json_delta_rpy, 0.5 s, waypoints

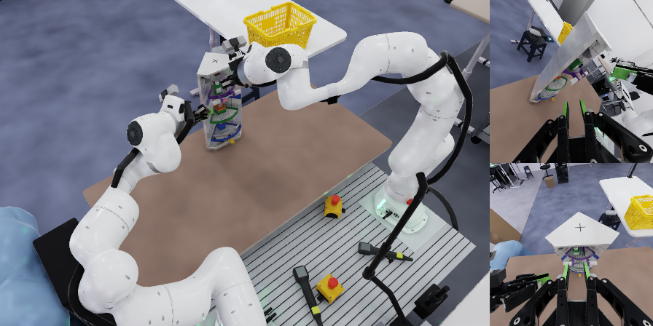R 559 25 393, 76 -2 -65, -2 -100 1, 36. L 552 132 299, 27 -84 -46, -42 -54 73, 30. Camera -274 578 1171, 50 -38 -78, -60 -80 0

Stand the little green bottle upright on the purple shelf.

{"right": {"position": {"x": -0.2, "y": 0.4, "z": 1.0}, "rotation": {"roll": -0.1, "pitch": -0.5, "yaw": -0.1}, "grip": 0.42}, "left": {"position": {"x": 0.2, "y": 0.3, "z": 0.7}, "rotation": {"roll": -0.1, "pitch": 0.0, "yaw": 0.0}}}
